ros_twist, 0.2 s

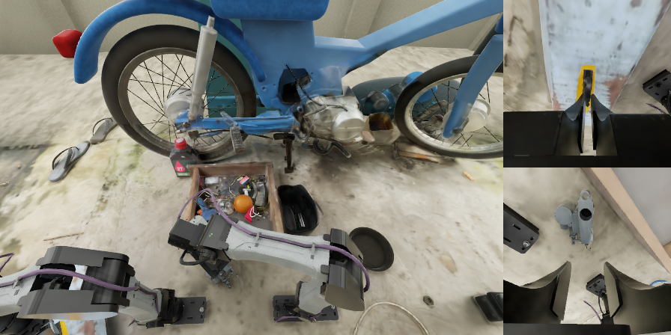R 107 52 153, 25 12 -96, 72 -69 10, 46. L -50 470 133, 8 5 -100, 62 -78 1, 7. Camera -91 -12 820, 64 -4 -76, -2 -100 3

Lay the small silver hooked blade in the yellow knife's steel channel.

right_twist: {linear: {x: 0.000, y: 0.000, z: 0.000}, angular: {x: 0.00, y: 0.00, z: 0.00}}
right_gripper: {position: 0.046}
left_twist: {linear: {x: 0.001, y: 0.000, z: -0.007}, angular: {x: 0.00, y: 0.00, z: 0.00}}
left_gripper: {position: 0.000}
